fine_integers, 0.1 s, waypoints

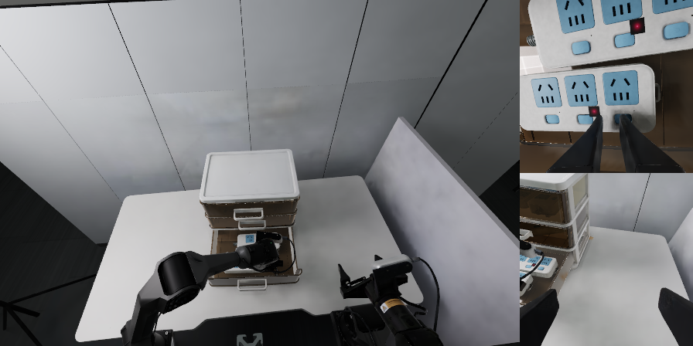R 108 -304 267, 88 5 -46, 11 -99 9, 100. L 218 -22 56, 22 16 -96, -15 -97 -19, 16. Camera -118 -29 920, 67 -4 -74, -9 -100 -3
10790,-30427,26679,26587,2175,16159,9980,21771,-2243,5613,-29384,2473,-3077,1595

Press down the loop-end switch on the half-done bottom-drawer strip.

10789,-30448,26707,26569,2173,16166,9980,21767,-2157,8250,-29802,2413,-3617,1486
